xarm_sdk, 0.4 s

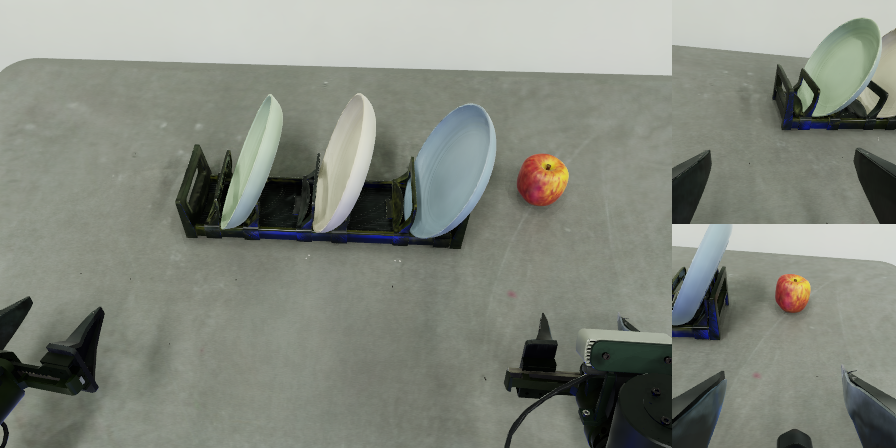R 264 -268 135, 95 -4 -32, -2 -100 6, 70. L 237 267 127, 96 -17 -20, -14 -98 16, 88. Camera -25 -45 612, 64 6 -77, 9 -100 0
right.set_servo_cartesian([263.7, -268.1, 134.8, 169.3, -70.9, 9.1])
right.set_gripper_position(678)
left.set_servo_cartesian([236.7, 266.7, 127.0, 141.9, -75.3, 28.8])
left.set_gripper_position(850)

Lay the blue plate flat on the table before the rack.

right.set_servo_cartesian([301.8, -238.6, 160.7, 164.8, -66.4, 7.4])
right.set_gripper_position(434)
